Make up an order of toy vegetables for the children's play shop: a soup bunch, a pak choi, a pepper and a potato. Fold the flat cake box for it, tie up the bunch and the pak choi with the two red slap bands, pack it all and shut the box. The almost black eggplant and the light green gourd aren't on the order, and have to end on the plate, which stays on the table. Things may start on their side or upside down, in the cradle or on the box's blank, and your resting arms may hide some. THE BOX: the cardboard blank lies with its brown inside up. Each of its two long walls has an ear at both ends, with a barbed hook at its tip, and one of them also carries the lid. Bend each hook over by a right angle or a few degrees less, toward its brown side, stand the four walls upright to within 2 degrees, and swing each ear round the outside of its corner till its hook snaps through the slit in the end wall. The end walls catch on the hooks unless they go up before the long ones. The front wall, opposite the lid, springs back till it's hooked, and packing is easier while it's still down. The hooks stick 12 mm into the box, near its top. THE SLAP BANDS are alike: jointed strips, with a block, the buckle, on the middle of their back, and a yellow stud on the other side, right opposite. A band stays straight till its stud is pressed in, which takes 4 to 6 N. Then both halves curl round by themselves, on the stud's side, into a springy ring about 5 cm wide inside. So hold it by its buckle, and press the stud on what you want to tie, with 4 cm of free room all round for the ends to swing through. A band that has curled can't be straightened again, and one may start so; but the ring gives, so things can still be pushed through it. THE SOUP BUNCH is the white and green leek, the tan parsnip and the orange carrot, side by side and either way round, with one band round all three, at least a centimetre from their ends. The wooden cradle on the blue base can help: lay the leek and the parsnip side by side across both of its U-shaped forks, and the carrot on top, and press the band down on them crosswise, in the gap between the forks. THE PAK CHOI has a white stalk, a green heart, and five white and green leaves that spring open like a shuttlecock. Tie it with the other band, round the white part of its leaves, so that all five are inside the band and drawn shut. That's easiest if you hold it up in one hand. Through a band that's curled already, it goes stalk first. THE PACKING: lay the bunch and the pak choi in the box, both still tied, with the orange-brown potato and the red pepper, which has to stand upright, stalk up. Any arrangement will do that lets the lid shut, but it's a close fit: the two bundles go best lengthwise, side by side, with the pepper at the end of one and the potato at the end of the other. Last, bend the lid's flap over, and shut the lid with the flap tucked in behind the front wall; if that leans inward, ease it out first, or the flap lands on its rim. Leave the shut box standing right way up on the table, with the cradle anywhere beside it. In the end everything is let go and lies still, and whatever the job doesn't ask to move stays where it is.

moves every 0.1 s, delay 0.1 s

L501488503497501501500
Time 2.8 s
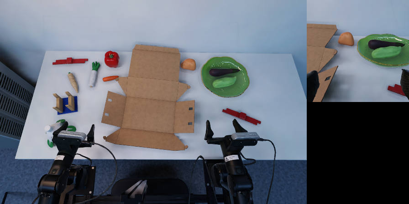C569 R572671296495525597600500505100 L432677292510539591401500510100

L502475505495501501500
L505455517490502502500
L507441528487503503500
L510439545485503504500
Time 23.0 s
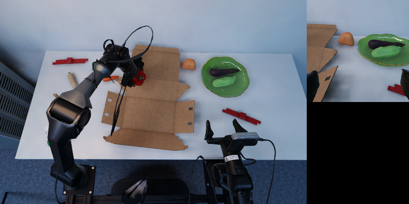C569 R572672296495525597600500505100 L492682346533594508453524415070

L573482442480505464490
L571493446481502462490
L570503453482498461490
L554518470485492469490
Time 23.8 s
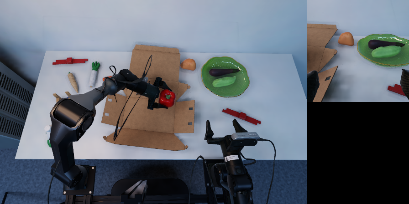C569 R572672296495525597600500505100 L522689325580559489474518405070

L504512498497500500490
L504506497
L504504498
L504504497
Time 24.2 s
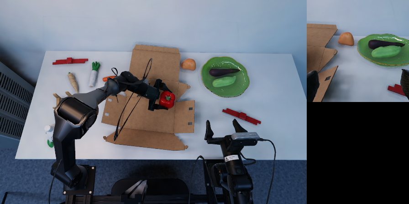C569 R572672296495525597600500505100 L523691325580559489474517405070

L503504497
L503504497
L503504497
L503504497
L503504497
L503504497
L502502498
L501501499
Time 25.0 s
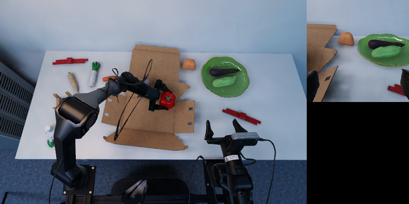C569 R572672296495525597600500505100 L523692324580559488474516405070

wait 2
L501507499499500501490
L501514498497501501490
L501517499497501502490
L501516500497500502490
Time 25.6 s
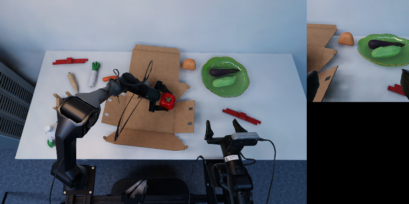C569 R572672296495525597600500505100 L523696323579560486474513404070

L501511501
L501508501499500501490
L502504502
L502501502
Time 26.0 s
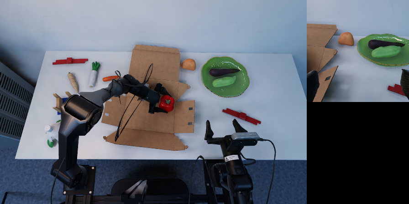C569 R572672296495525597600500505100 L523700323578561485473510404070

L502498503500500499524
L501498502500500499524
L501498502501500500520
L501498502
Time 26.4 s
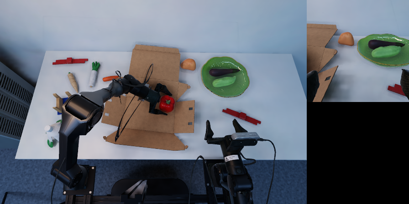C569 R572672296495525597600500505100 L523700323578560485473510404093

L501498502
L501498502
L501498502
L501498502
L501499502
L500499501
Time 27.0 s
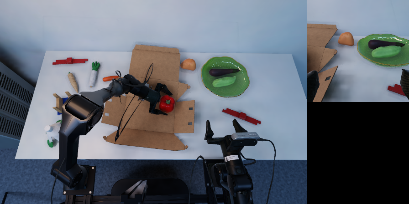C569 R572672296495525597600500505100 L523699324578560485473511404093

hold
L492491501
L485482502
L476470504
L469463504
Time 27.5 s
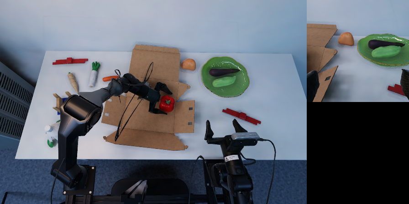C569 R572672296495525597600500505100 L521695324578560485473512405093

L461467510505504502500
L456474513510507505500
L450487522520513510494
L445496530528518513494
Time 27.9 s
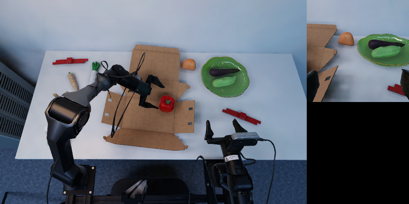C569 R572672296495525597600500505100 L509686329575564487467519407091

L439501536532522516491
L433503538533523519494
L428503539531524521491
L424503539530524523494
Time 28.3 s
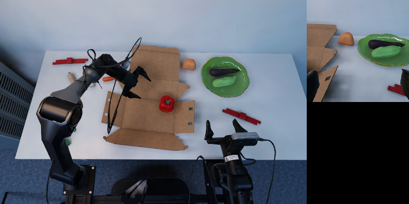C569 R572672296495525597600500505100 L490687341559580496441540429080

L422503538528525524492
L420505537527525525495
L419506536524525526492
L418508535523525527494
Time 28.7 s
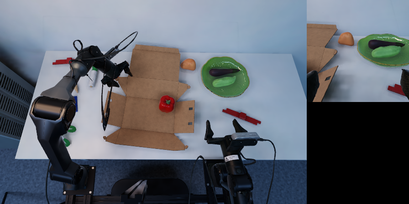C569 R572672296495525597600500505100 L465689351538592507416537461071

L416506535520525529492
L415506533518525530495
L421506528514523528493
L428506524511521525495
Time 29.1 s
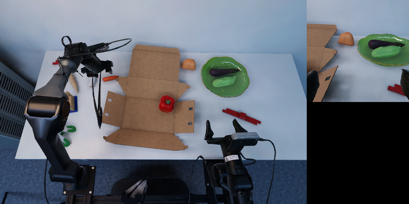C569 R572672296495525597600500505100 L440691361513597518401514492062

L451512518507515517500
L471518514504509511500
L486514509502504505500
L493508505501501503500
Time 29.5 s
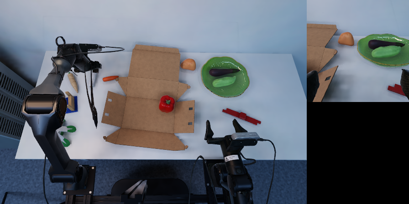C569 R572672296495525597600500505100 L428696365502597522400501505060

L495503502
L495501502
L496500502
L496500502
L496501502
L496500502
L496500502
L496500502
L496501501
L496500502
L497501501
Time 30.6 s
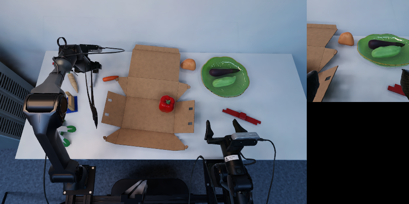C569 R572672296495525597600500505100 L428697365501597523400500506060

L497501501
L497501501
L497501501
L497501501
L497501501
L497501501
L497500501
L497500500
L498500500
hold
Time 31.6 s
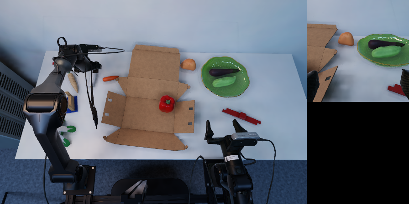C569 R572672296495525597600500505100 L428697365501597523400499506060

L499510502499500500500
L499519503497500500500
L499526505496500500500
L499528506496500500500
L499523506497500500500
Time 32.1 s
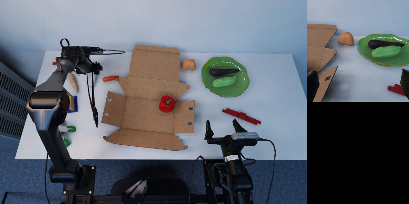C569 R572672296495525597600500505100 L427704366501598518400500506060

L499518505
L499513505499500500500
L499510505499500500500
L499506504
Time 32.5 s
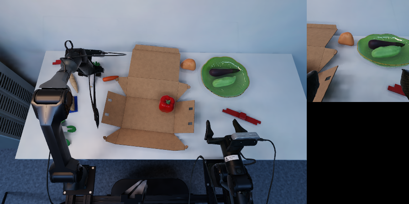C569 R572672296495525597600500505100 L427710367501599516400500506059

L499502502
L499500500500500500460
L499498500500500500460
L499498500500500500460
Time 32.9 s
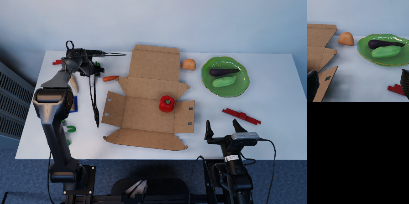C569 R572672296495525597600500505100 L427711367501599516400500506027

L500499500500500500473
L500499500500500500474
L499498500500500500474
L499493500
L499488500502500500490
L500477500504500500490
L499466500506500500490
